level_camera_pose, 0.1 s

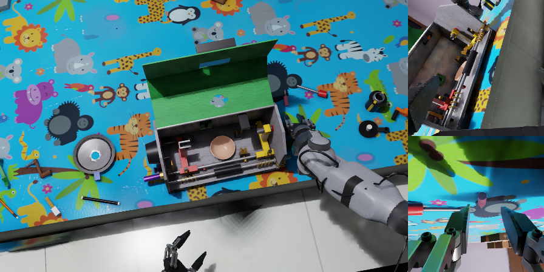R 284 1329 576, -7 66 75, -100 -6 -4, 37. L -16 1300 175, 61 11 78, 43 78 -46, 99. Camera 1605, 0 93 36, 100 0 0
R571832394493566575400494496037 L496825294561511578543578454099

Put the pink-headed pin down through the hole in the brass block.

R571833396494566575400497495038 L496825294561511578543578454100
